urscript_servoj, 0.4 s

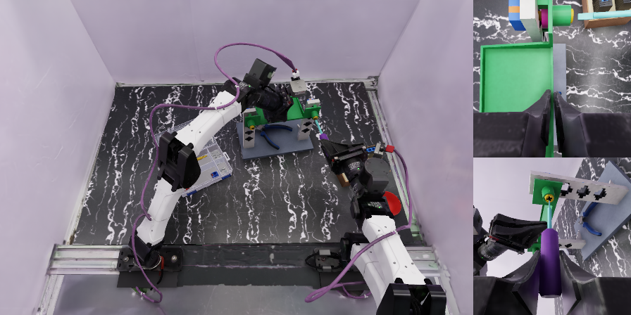R joints -2 41 15 19 -14 76, 297 -238 202, 97 21 -13, -7 -24 -97, 22. L joints -40 135 138 -47 30 29, 413 -123 191, 15 -78 -61, -98 -17 -3, 3. Camera -186 13 939, 51 2 -86, 1 -100 -2
servoj([-0.0349, 0.7135, 0.2573, 0.3294, -0.2494, 1.3335]) # right
rq_move(191) # right
servoj([-0.6899, 2.3597, 2.4025, -0.8266, 0.5186, 0.5075]) # left
rq_move(246) # left

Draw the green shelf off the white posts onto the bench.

servoj([-0.0318, 0.7148, 0.2571, 0.3287, -0.2361, 1.3201]) # right
rq_move(255) # right
servoj([-0.6886, 2.3547, 2.3998, -0.8217, 0.5191, 0.5070]) # left
rq_move(255) # left
